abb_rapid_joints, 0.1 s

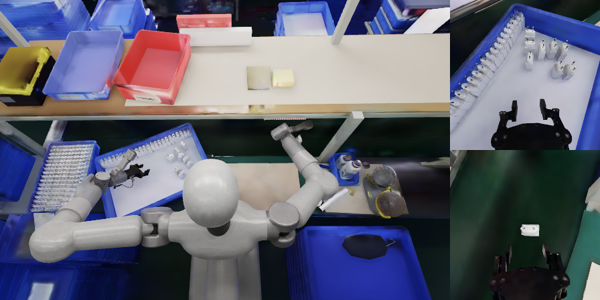R joints 62 42 -76 -66 130 -13 -73, 572 -424 68, 33 -50 -80, -92 -37 -14, 57. L joints -24 111 64 -106 -75 -3 -29, 345 416 154, 57 -41 -71, -58 -81 0, 42. Camera -155 -43 1313, 46 2 -89, 0 -100 -2
T_ROB_R: MoveAbsJ [62.4,41.8,-76.1,-65.8,130.2,-13.2,-73.0], vmax, fine, tool0;
T_ROB_R: g_MoveTo 57.2;
T_ROB_L: MoveAbsJ [-24.1,111.1,64.2,-106.5,-74.8,-3.4,-29.3], vmax, fine, tool0;
T_ROB_L: g_MoveTo 41.7;

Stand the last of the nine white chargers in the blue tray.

T_ROB_R: MoveAbsJ [62.2,41.2,-76.2,-64.8,130.2,-12.8,-72.6], vmax, fine, tool0;
T_ROB_R: g_MoveTo 58.4;
T_ROB_L: g_MoveTo 42.1;
